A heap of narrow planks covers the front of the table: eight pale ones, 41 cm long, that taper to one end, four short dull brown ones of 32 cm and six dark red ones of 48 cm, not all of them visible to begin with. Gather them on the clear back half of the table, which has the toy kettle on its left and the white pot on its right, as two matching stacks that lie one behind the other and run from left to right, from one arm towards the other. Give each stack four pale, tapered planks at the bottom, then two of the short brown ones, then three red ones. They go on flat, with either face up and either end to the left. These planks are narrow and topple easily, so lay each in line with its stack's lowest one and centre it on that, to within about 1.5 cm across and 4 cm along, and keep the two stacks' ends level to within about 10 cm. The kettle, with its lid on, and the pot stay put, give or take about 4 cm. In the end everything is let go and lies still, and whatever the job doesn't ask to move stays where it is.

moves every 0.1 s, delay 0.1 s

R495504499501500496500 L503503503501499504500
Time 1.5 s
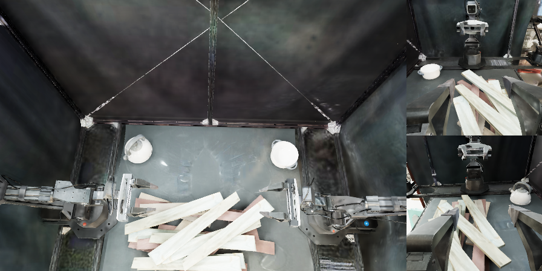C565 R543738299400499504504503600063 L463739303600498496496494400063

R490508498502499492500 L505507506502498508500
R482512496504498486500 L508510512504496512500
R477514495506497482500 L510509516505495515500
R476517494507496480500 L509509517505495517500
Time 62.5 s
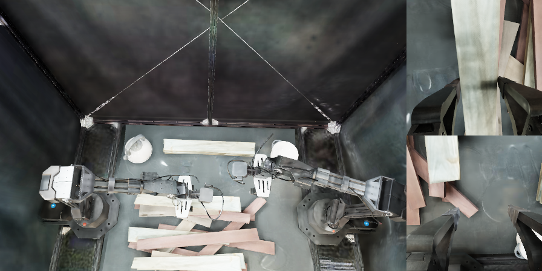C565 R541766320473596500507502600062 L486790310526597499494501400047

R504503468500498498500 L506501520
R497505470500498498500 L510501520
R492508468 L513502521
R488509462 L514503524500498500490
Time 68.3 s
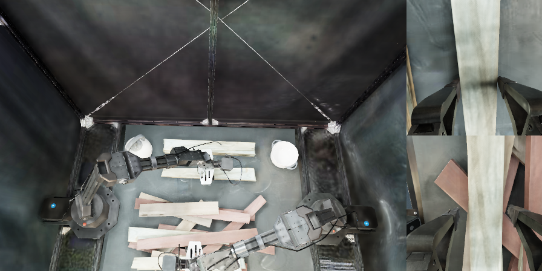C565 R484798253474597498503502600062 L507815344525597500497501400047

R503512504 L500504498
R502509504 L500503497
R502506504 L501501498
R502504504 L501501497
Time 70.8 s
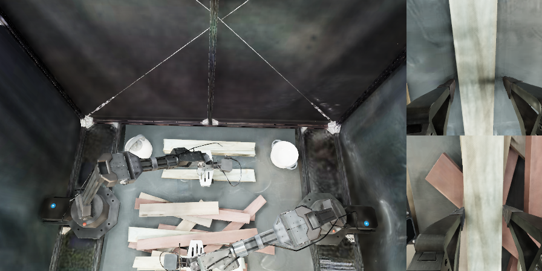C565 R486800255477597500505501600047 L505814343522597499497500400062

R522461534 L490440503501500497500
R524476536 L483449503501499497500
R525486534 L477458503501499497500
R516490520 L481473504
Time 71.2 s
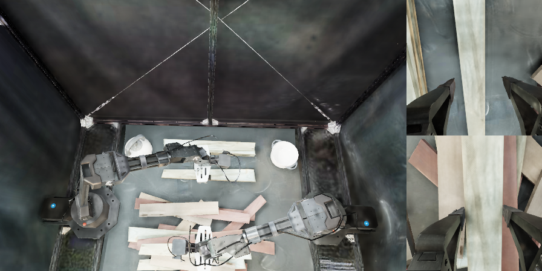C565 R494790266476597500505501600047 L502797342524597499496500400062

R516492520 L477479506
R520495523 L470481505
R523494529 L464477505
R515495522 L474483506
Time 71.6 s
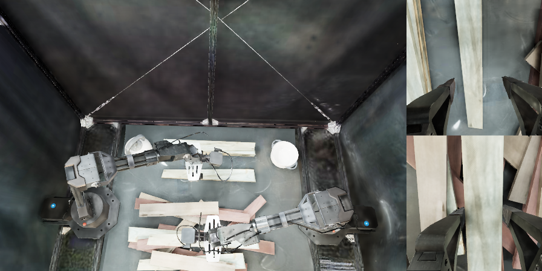C565 R501788275476597500504502600047 L494790342525597500496501400062

R515497523 L473485504
R517498526 L468487502500498500500
R520497531 L462484503
R513497524 L472490504
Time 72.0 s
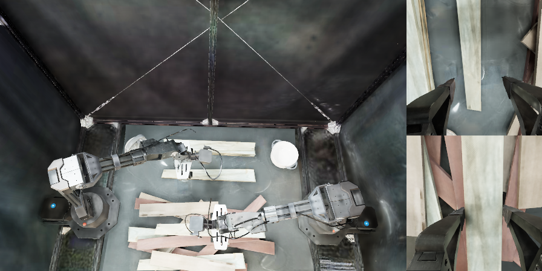C565 R508788284475597499504502600047 L484785342525597500497501400062

R510497525500501500490 L472491501
R511499528 L467490497
R512499535 L463488495
R508498527 L473492499
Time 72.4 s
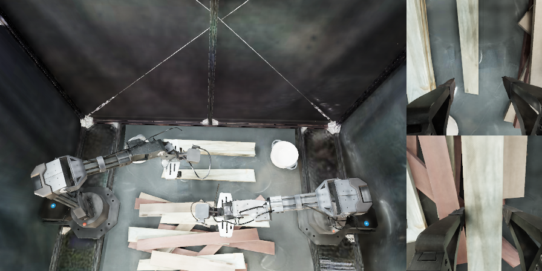C565 R513788296476597500505501600047 L472780341526597501498501400062

R505499527 L475494493
R503499529 L472494486
R502499537 L468492481499498500500
R501499529 L478495486
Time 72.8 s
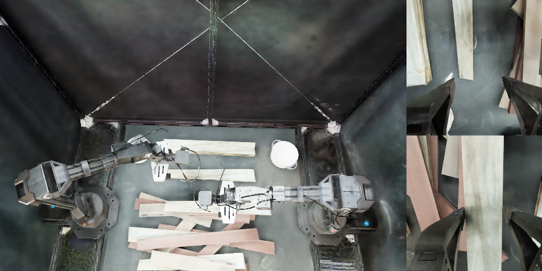C565 R515787308476597500505501600047 L463777337526596501499501400062

R498500527 L486498479
R493500529 L489501471
R490500537 L489501464
R492501529 L492501475
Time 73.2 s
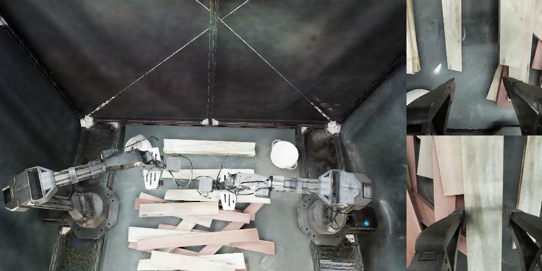C565 R514787319475597500505501600047 L459776328527596501500501400062

R491502528 L497504475
R488504529 L500507471
R486505536 L503508463
R489503528 L502506475
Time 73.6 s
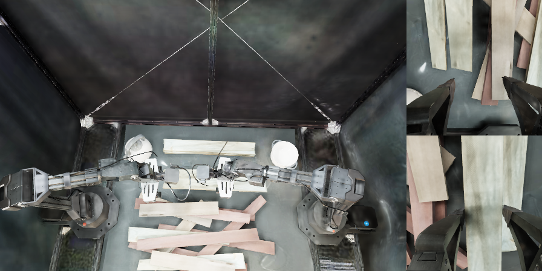C565 R512788328475597500505501600047 L459776319527596500501500400062

R490509526 L508513480501500501500
R488515527 L514518482
R487517529 L517523478
R490512524 L512519483
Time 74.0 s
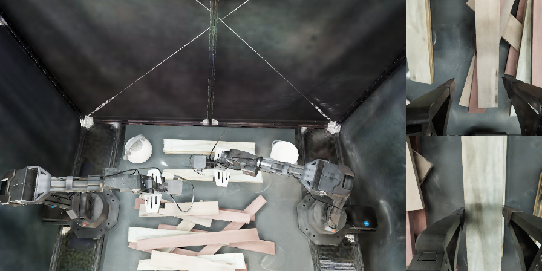C565 R510791338476597500505501600047 L462779311528596501502501400062

R492512513 L512518492
R493512504 L513518497
R493512500 L514517499
R495512499 L513514499
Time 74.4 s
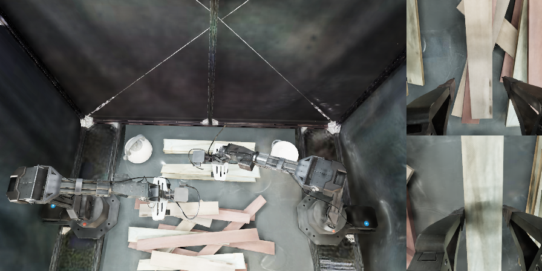C565 R509795343476597500506501600047 L466785307527596501501501400062

R497512498 L513510499
R498512498 L512508500
R498511498 L510508500
R498510497 L510507500
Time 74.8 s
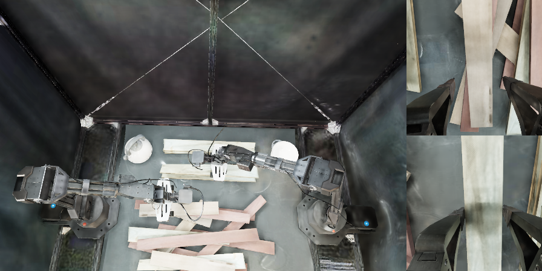C565 R508797344475597501506501600047 L469788307526596501501501400062

R499510497 L510507500
R500510498 L510506499
R499508497 L507504500
R499506498 L506502501
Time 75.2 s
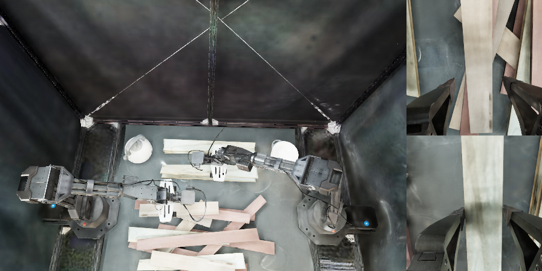C565 R508799344475597501506501600047 L471790306526597501501501400062

R499505498 L504502501
R499505497 L504502501
R499504498 L504501501
R499504498 L504501501
R499503498 L503501501
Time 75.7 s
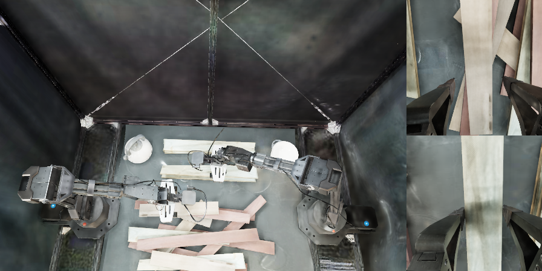C565 R508800344475597500506502600047 L472790306526597501501501400062

R499501499 L501501501
hold
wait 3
R500504499 L501508499
R499509499 L502517498
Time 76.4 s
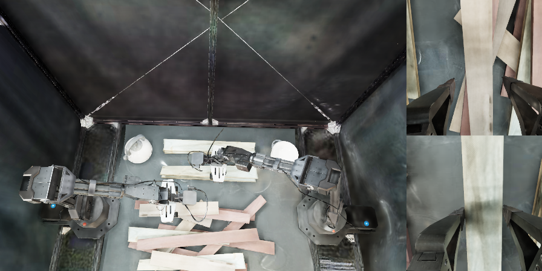C565 R507801343475597500505502600047 L472790306526596501501501400062

R500512498 L501524498
R501512499 L497527497
R501511498 L495525497
R501509498 L495521498
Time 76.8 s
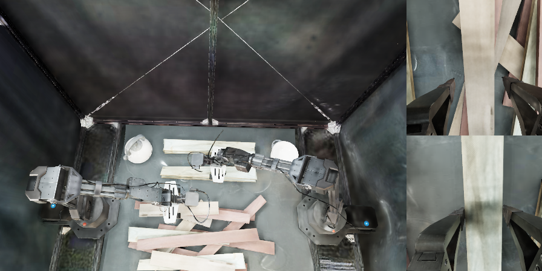C565 R507804344475597500506502600047 L474796306528596502501501400062

R501506498 L495515498
R501505498 L494513498
R501505498 L493513499
R501506498 L493513499
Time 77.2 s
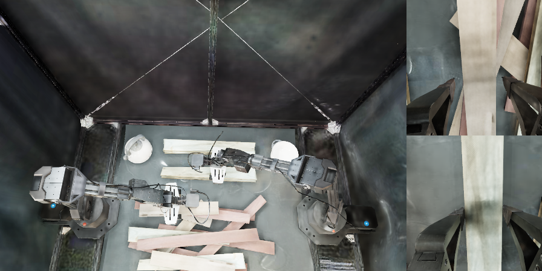C565 R507806344475597500506502600047 L475801306528596502501501400062

R501507498 L493513499
R501506498 L493513499
R501506498 L494513499
R501504498 L494510499
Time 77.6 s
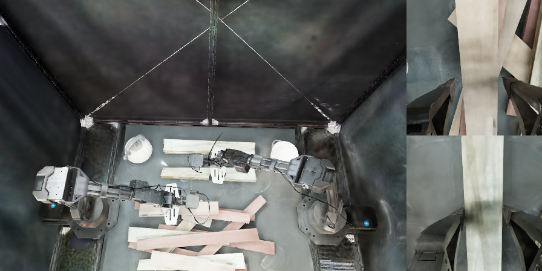C565 R507808344475597500506502600047 L475803306528596502501501400062

R501502498 L493507499
R501501498 L493505499
R502501498 L493505499
R501501498 L493505499
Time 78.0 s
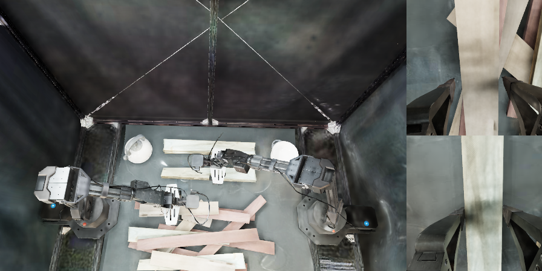C565 R507809344475597500506502600047 L475805306528596502501501400062

L493505499
L495503499
L497502499
hold
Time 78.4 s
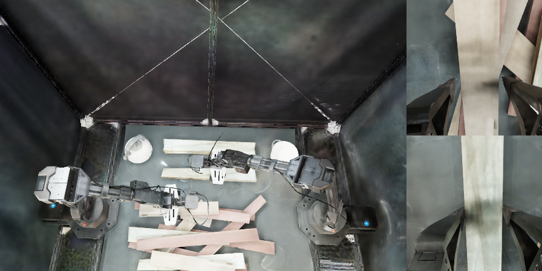C565 R508809343475597500506502600047 L473806305526596501501501400062

hold
hold
hold
R500500500500501500517 L501499500499499500476
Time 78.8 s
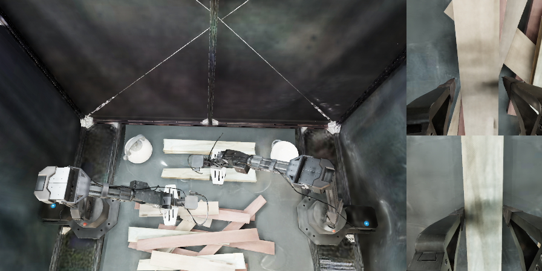C565 R508809343475597500506502600047 L473806305526597501501501400062

R500500500500501500517 L501499500499499500476
R500500500500500500512 L500500501500499500486
L500499501500500500489
L501499501500500500489
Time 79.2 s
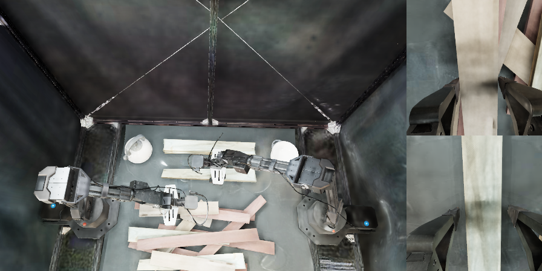C565 R507809343475597500505502600062 L473806305526597501501501400050

L500499501500500500489
hold
R500487500
R500475500
R503461497
R503453495501501502500
R505451494
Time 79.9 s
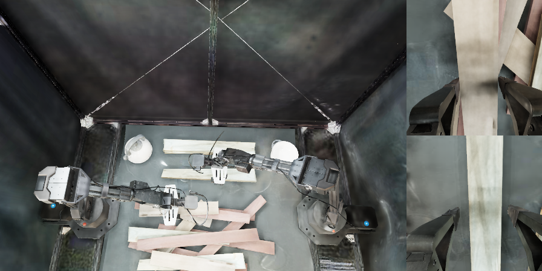C565 R510801341477597498506503600062 L473806305526597501501501400050

R516454483501502502500 L501488500
R526455474 L501477500
R531465471 L500469506
R530474471501501500500 L499465513
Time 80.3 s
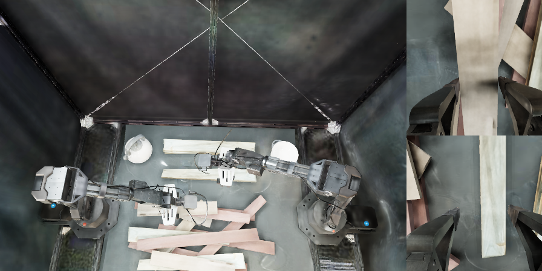C565 R517786334475597500507502600062 L471801305524597501500501400050

R529481473 L497465518
R525485470500501500500 L496475527
R521488466 L496484533
R518490464500501500500 L496491538500499498490
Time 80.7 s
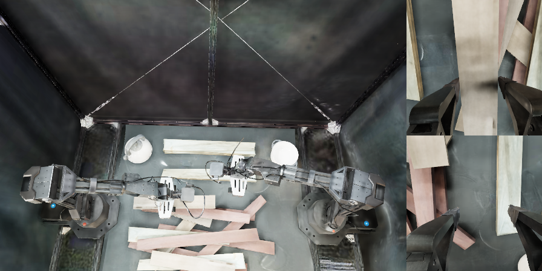C565 R526780323475597500509502600062 L469793313524597501499501400050

R509494462 L504494539
R501497461500502499500 L511495538
R497499460 L516497537499499499490
R491502462 L519499536
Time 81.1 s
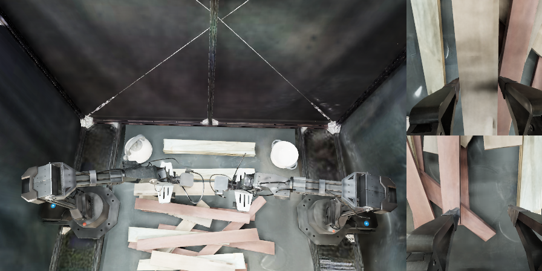C565 R527779310475597500511503599062 L470792324525597501498501400050

R486503464501501500500 L522499536
R481505465 L523499536500499500490
R476506466 L524500535
R473506467 L524499535
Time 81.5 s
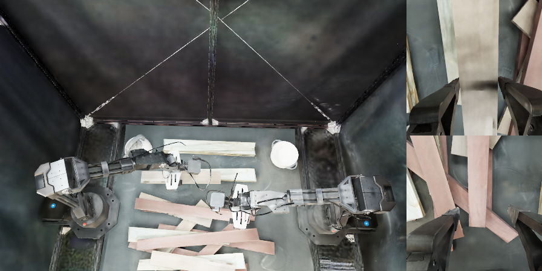C565 R523780297475597501513503599062 L476792336524597500497501400050

R471506468501501501500 L524499534500500500490
R470506468 L525498534
R471507468 L525498534
R470507469500501501500 L525498535
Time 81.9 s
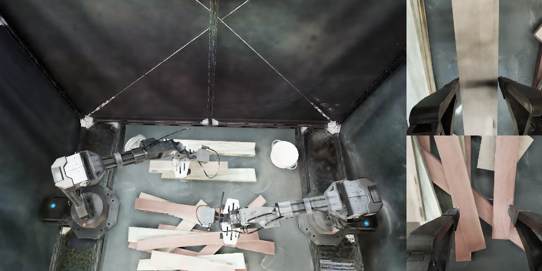C565 R515782285475597501514503599062 L484793347523597499496500400050

R471507469 L525498535500499499490
R470507469501502500500 L525497535
R470506468 L525497535500500499490
R480504480 L517496524
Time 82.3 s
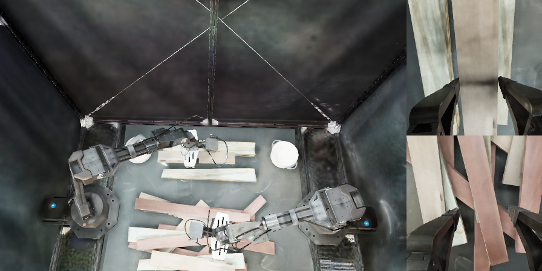C565 R505785274475597501516503599062 L492793358522597499496500400050

R480503480 L516497524
R476504477 L520498527
R473504473500502501500 L521498530
R481503479 L515497524
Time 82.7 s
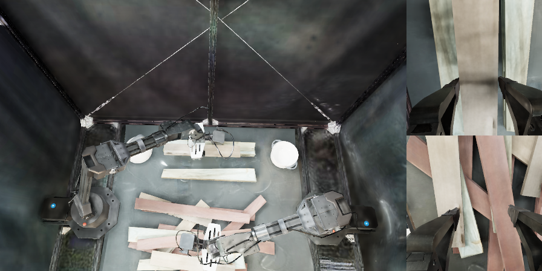C565 R498787265476597502517502599062 L498794366522598498495500400050

R483501483 L511497517
R483500487 L510498512
R484501487 L509499510
R487500488 L507498510
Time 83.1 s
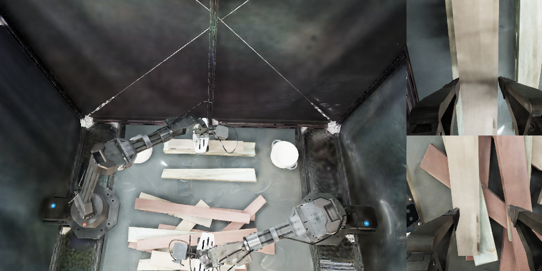C565 R492789258476597502517503598062 L501796371522598498495499400050

R488499490 L506497510
R490498492 L505496509
R490498494 L505496507
R491498494 L504496507
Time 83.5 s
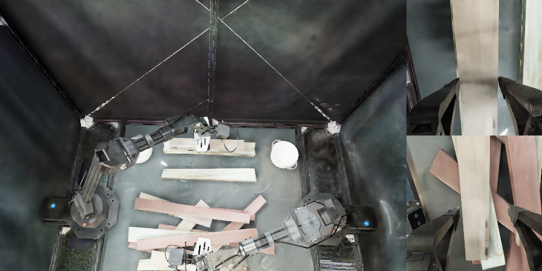C565 R490790255476597502517503598062 L502797372522598498495499400050

R491499494 L505495507
R491498494 L505496508
R493497497 L504496507
R495496499 L503494505
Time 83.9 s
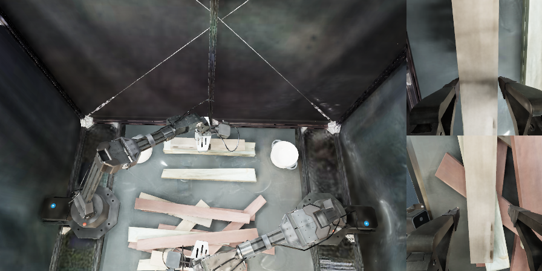C565 R488790253476597502517502598062 L503798373522598498495499400050

R496496500 L503493504
R496496501 L502493504
R496497500 L502493504
R496496500 L503493504501499497490
R497497500 L503494504
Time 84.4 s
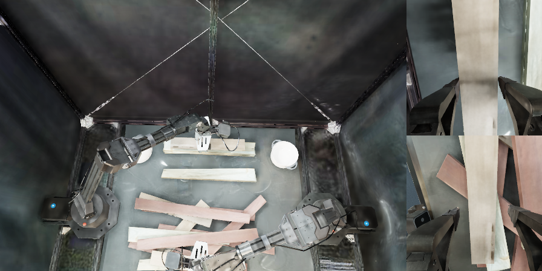C565 R488790253476597502517502598062 L503798373522598498495499400050

R498498501 L502494503
L501494502
L501495500
L500496500
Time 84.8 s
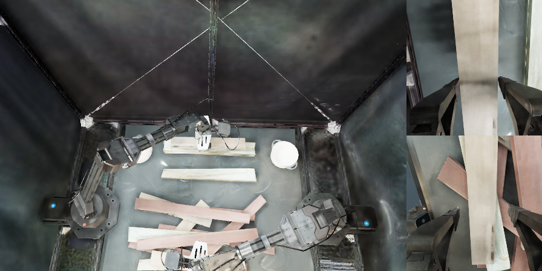C565 R487789253475597502517502598062 L504797374523597499496500400050

L500496500
L500496500
L500497500
L500498500
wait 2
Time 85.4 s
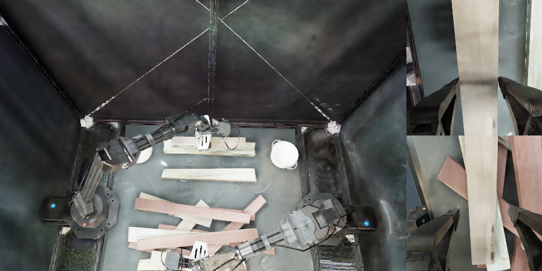C565 R487790253475597502517502598062 L504797374524597499496500400050

hold
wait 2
R499511501 L501506499
R499521502 L502511499
R500524503 L502514499
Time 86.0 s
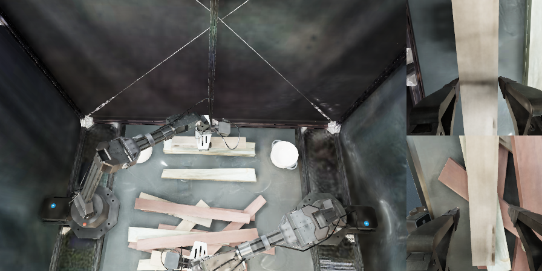C565 R487791253474597502517503598062 L504796375525597500496501400050

R501524504 L501516497
R502521504 L500519496
R502520504 L499521496498500503490
R503517504 L498522496498500503490
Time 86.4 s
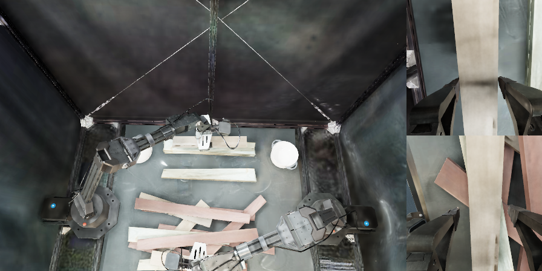C565 R486797252474597501517503599062 L505797375527596501497502400050

R503515504 L498522496498500503490
R502514504 L498522495498500503490
R502514504 L498522496498500503490
R502513504 L498522496498500503490
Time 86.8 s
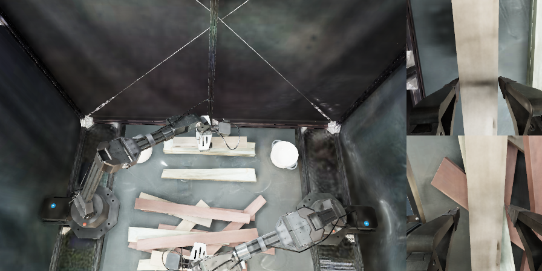C565 R486801252474597501517503599062 L505798375527596501497502400050

R503512504 L498521495498501503490
R503509505 L498519494498501503490
R503506504 L498517495498501503490
R503505504 L498517495498500504490
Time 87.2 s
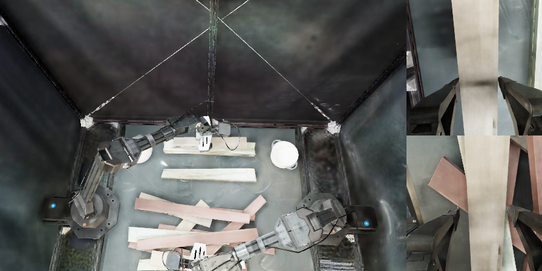C565 R486803252474597501517503599062 L505800375527596501497502400050

R502505504 L498518494497500504490
R502505504 L498516496498500503490
R502505504 L499510497
R502503504 L500506498
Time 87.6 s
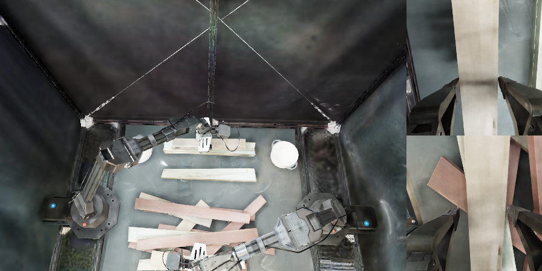C565 R486803253474597502517503599062 L505803375525597500496501400050

R501502503 L500505498
R500501502 L500502498
hold
hold
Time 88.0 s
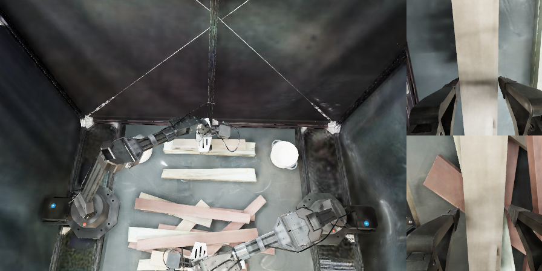C565 R487804253475597502517502598062 L505804375524597499497500400050

hold
R500500500501501500475 L500500499500500500515
R500500500501501500475 L500500498500501500515
R500500499500500500486 L500500499500501500510
R500500499500500500490
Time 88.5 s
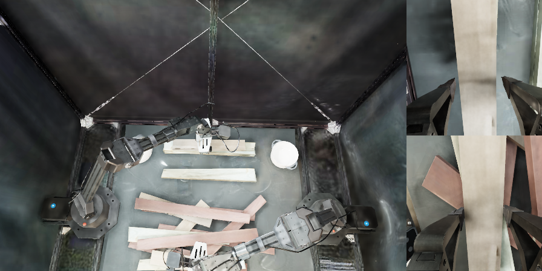C565 R487804254475597503518502598049 L505804374524597499497500400062

R500500500500500500490
R500500500500500500490
hold
R500486499 L499488500
R500473500 L498476499
R505460515 L485464490
